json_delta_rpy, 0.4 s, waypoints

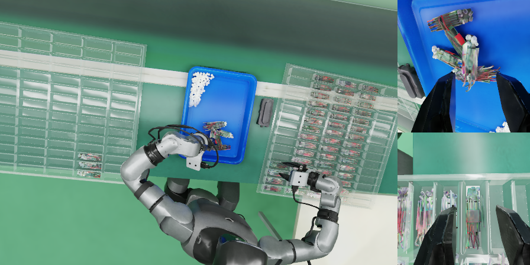R 223 -206 57, -15 62 -77, 98 21 -2, 37. L 224 111 82, 11 -41 -91, -13 90 -42, 38. Camera 341 302 991, -12 -17 -98, 39 -91 11

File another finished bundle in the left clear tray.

{"right": {"rotation": {"roll": 0.0, "pitch": 0.1, "yaw": 0.0}, "grip": 0.48}, "left": {"position": {"x": 7.9, "y": -23.1, "z": -46.0}, "rotation": {"roll": -7.6, "pitch": -7.9, "yaw": -4.7}, "grip": 0.48}}
